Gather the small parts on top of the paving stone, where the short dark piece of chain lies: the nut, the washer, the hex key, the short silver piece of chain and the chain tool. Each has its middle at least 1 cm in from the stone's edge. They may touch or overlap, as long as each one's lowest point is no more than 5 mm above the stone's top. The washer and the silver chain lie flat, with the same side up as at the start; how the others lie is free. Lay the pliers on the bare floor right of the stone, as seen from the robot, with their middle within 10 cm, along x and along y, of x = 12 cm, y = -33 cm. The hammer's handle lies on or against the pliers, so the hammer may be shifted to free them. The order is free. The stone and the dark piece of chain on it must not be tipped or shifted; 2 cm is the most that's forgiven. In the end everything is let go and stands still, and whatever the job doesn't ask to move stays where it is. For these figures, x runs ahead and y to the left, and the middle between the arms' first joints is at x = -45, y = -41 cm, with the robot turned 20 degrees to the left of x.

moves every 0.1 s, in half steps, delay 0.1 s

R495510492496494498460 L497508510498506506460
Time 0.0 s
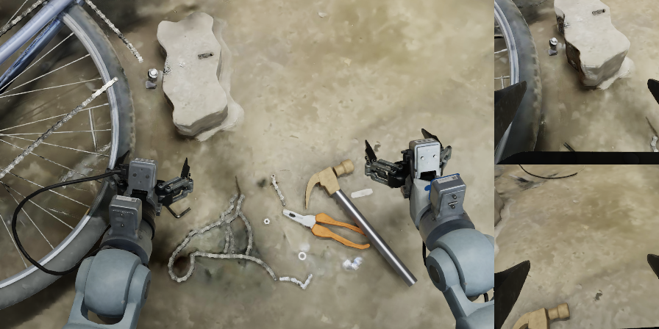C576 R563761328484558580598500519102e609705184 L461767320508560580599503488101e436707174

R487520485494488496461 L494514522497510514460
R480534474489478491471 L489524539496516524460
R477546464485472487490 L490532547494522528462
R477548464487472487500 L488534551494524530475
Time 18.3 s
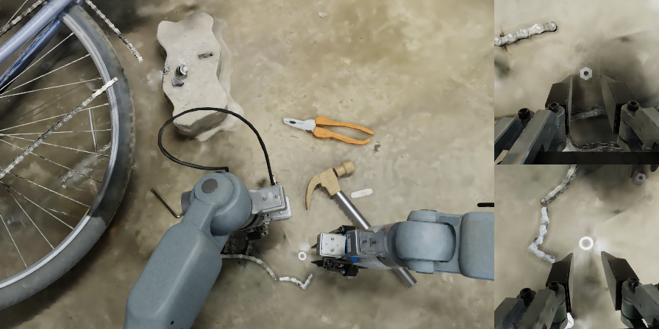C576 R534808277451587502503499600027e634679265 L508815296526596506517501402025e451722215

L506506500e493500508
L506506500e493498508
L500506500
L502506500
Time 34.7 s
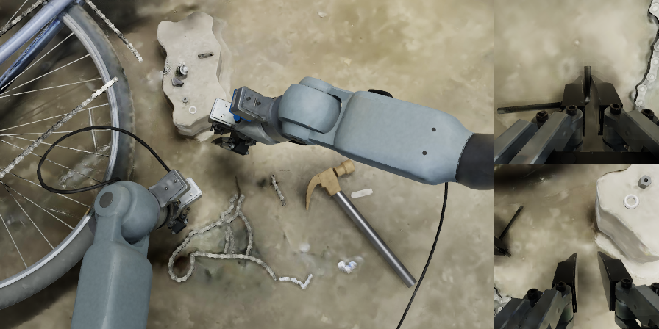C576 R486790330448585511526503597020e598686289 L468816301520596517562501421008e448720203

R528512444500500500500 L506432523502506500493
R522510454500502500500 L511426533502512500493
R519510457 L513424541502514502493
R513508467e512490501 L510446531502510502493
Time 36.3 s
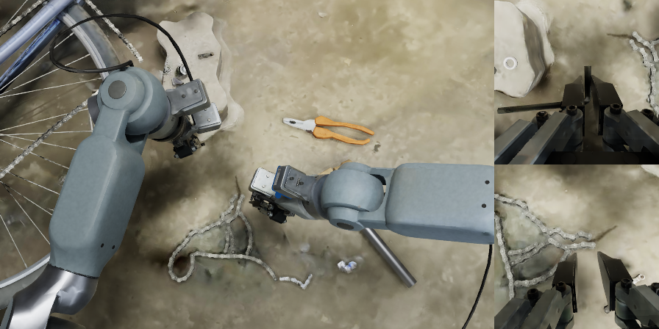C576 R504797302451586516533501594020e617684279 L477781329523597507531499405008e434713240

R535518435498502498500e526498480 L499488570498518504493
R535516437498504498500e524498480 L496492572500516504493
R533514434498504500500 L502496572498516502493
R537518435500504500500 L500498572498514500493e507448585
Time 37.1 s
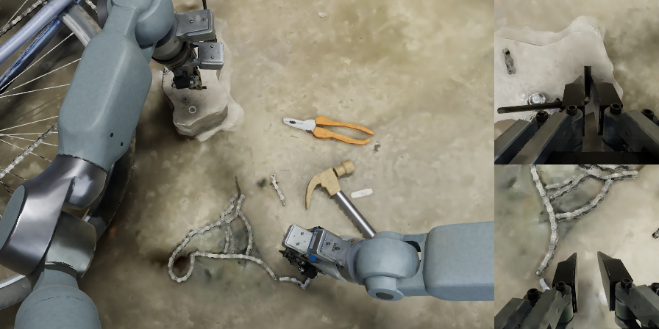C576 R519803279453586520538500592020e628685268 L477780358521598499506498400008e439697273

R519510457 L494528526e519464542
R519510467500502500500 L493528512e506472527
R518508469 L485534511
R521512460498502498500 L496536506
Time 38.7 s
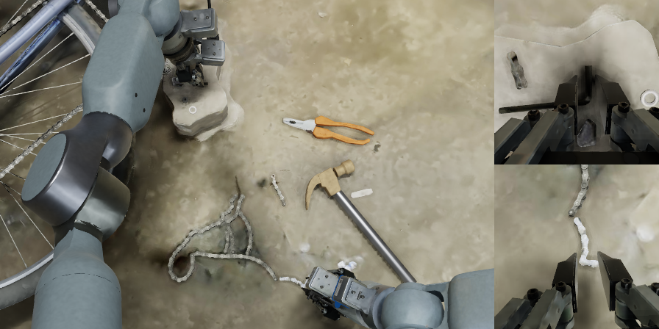C576 R529808263455587521542499591020e633685258 L477795364521598497502497400016e450688285

L502496502
hold
hold
hold
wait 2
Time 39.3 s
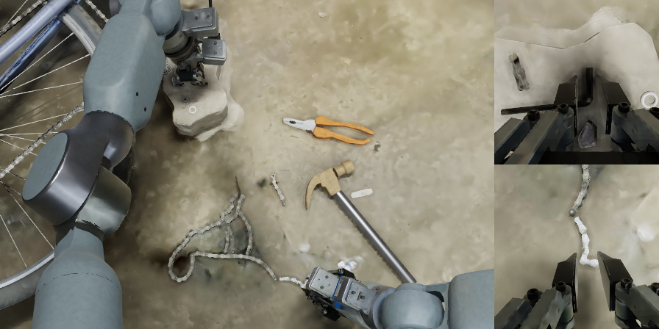C576 R529808262455587521542499591020e633686258 L477795365521598497502497400016e449687285

hold
R492514503 L496478502
R485526507500502500500 L490454501
R481526507 L483438507
R487524507 L483434509
R487522507 L481430513
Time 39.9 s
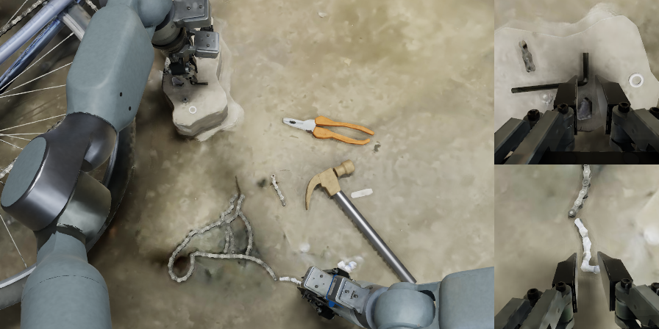C576 R527812263455587522542499591020e630689259 L474786365520598497503496400016e443687283

R492512505 L491454511e464478503
R494504504 L489456511e464474503
R494504504 L471448506
R492504503 L467432511
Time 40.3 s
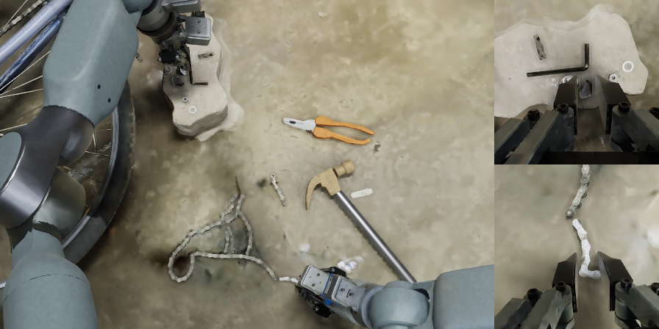C576 R526815264456587522542499591020e629690259 L470775366521598497503496400016e436683284

R494502502 L483456509
R496500502 L489458509
R494500502 L486456505e469466506
R494502502 L479452512e465458507
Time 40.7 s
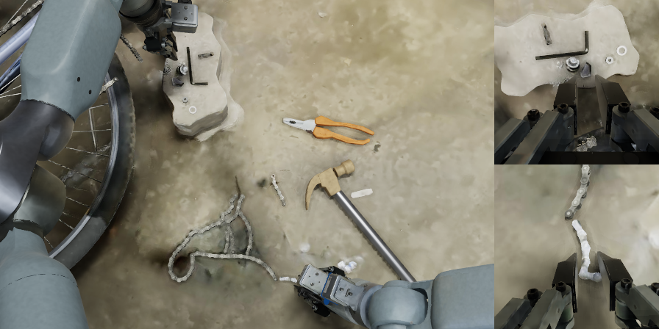C576 R526815264456587522542499591020e628691259 L466765367521598497502496400016e431679284

R496502500 L475464508
L488470503
L496484504
R498500502 L496486504
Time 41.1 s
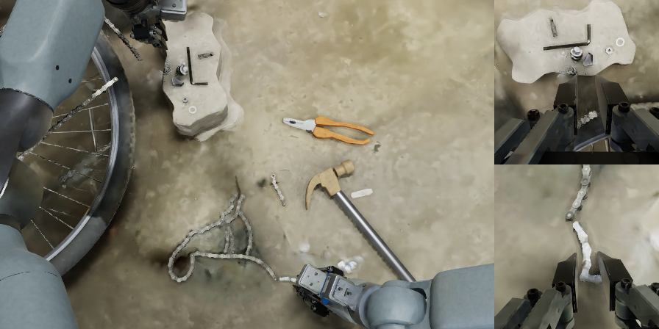C576 R525815264455587522542499591020e628691259 L463758369521598497502497400016e427673285

L494486502e482472505
R498502502 L494484504e480466504
L484488505
L492488501
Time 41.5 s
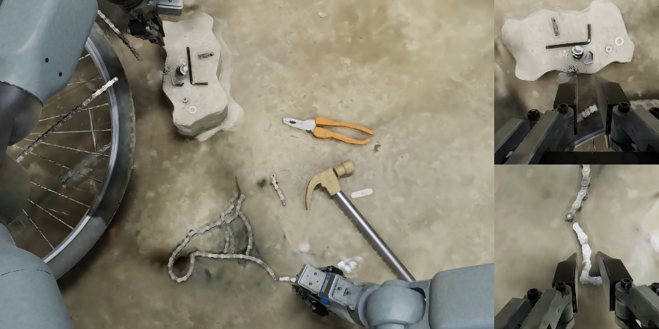C576 R525816265455587522542499591020e628691259 L462755369521598497502497400016e425669286

L494486502
L496488502
R500502500500502500480 L500494502e490480503
R500502500500502500480 Le492482503
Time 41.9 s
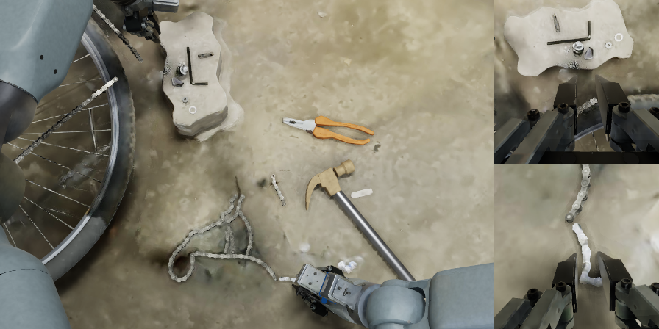C576 R525816265455587522543499590015e627691259 L461753369521598497502497400016e424667286

R500500500500500500489 L492500501
R500500500500500500490
R500500500500500500490
R500500500500500500490
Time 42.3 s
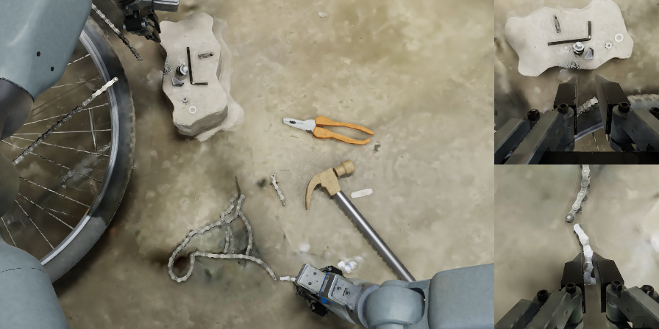C576 R525816265455587522543499590010e628691259 L461752369521598497502497400016e423665287

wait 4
R498478504
R495454510
R484444529500504500490
R473446544500508502490
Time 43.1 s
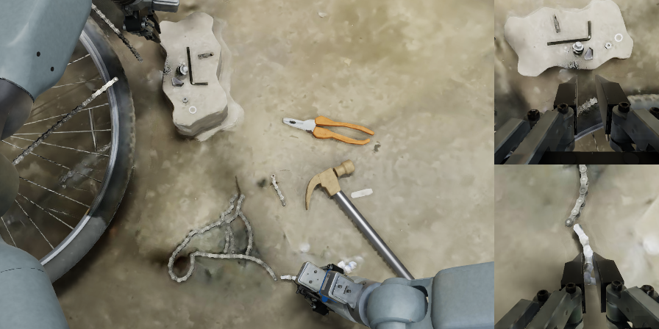C576 R525811266456587522543499590010e629689260 L461752369521598497502497400016e423665287

R465460558500508504490
R465474561500508502490
R465480565500508502490
R467482566500508502490
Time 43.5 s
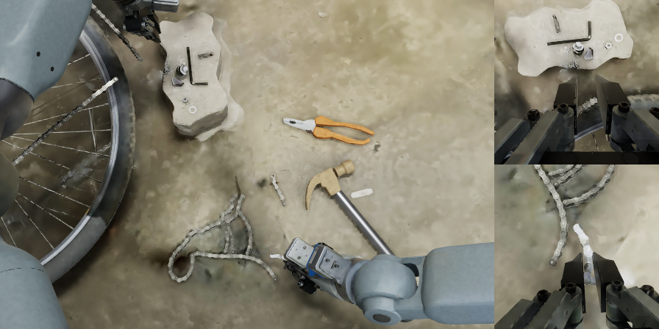C576 R518804276457587523548501587010e627689263 L461752369521598497502497400016e423665287

R469484568502508500490e481510513
R467484566502510502490e479512512
R467484564500510502490
R471484566500508500490
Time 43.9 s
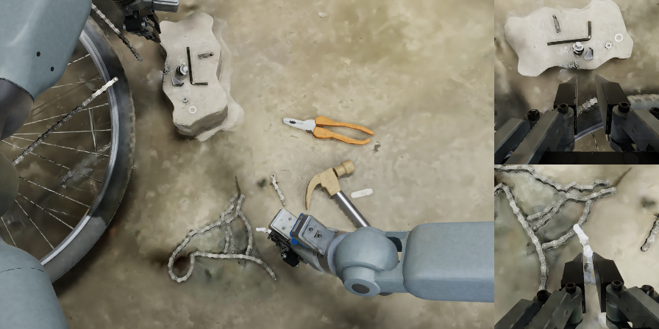C576 R512801288457587525554502584010e623691266 L461752369521598497502497400016e423665287

R469482570500508500490
R469484568500510502490
R469484568502510502490
R471484566500508500490
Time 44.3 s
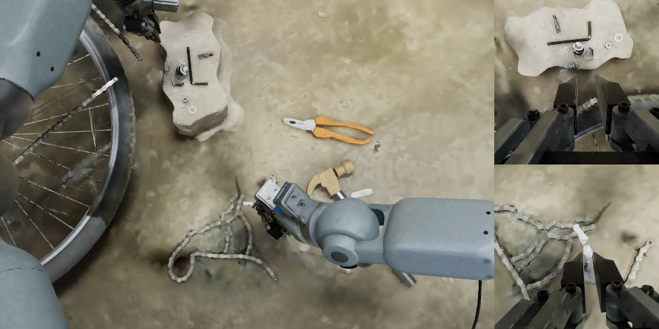C576 R505798301458587527559503581010e617692271 L461752369521598497502497400016e423665287

R471484566500508500490e465492539
R469482570502510502490e465488541
R471484568502508500490
R471486564500508500490
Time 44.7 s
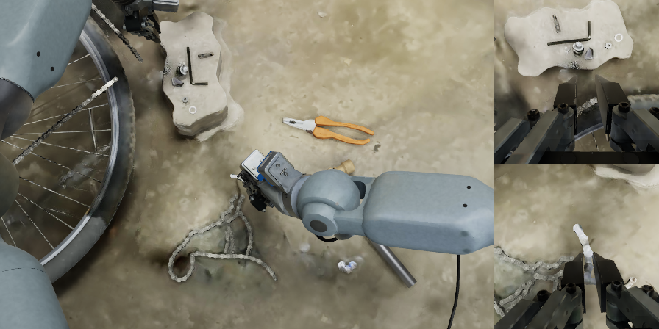C576 R498795313460587529564504577010e610691277 L461752369521598497502497400016e423665287

R471484566500508500490
R471484566500510500490
R471484566500510502490e459484537
R471484566500508502490e459478541
